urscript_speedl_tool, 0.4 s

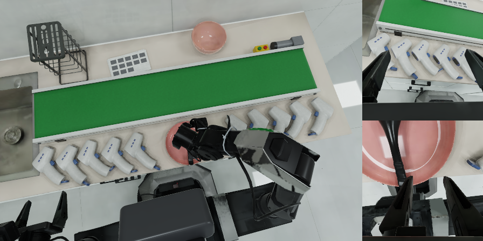R 78 776 93, 2 99 10, 99 -3 12, 36. L -349 598 -63, -14 43 89, 95 -20 24, 98. Camera 855, 0 97 25, 100 0 0

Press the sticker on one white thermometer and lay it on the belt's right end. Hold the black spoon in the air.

speedl(in_tool([0.037, 0.284, 0.002, -0.11, 0.20, 0.40]), a=5) # right
rq_move(152) # right
speedl(in_tool([0.103, 0.168, 0.143, 0.05, -0.60, -0.14]), a=5) # left
rq_move(50) # left
